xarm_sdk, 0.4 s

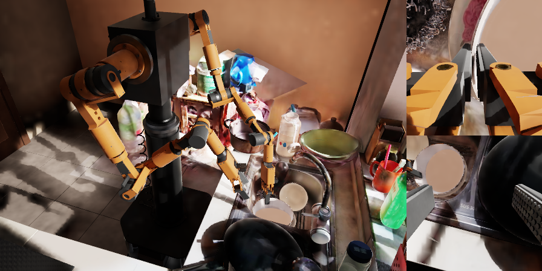R 434 -187 334, 50 13 -86, 25 -97 0, 73. L 505 47 66, 13 -25 -96, 48 -83 28, 4. Base. Camera 539 -961 1105, -28 78 -56, 94 34 0
right.set_servo_cartesian([434.1, -186.5, 333.8, -179.7, -30.9, 14.6])
right.set_gripper_position(850)
left.set_servo_cartesian([505.2, 46.6, 66.4, 163.7, 0.5, 29.7])
left.set_gripper_position(48)
base.move(0.0, 0.0, 0.0)

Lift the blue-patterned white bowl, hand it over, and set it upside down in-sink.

right.set_servo_cartesian([433.0, -184.4, 341.3, -173.0, -29.0, 7.0])
left.set_servo_cartesian([505.2, 54.1, 75.4, 164.3, 0.4, 30.1])
left.set_gripper_position(0)
base.move(-0.2, 0.1, 0.0)
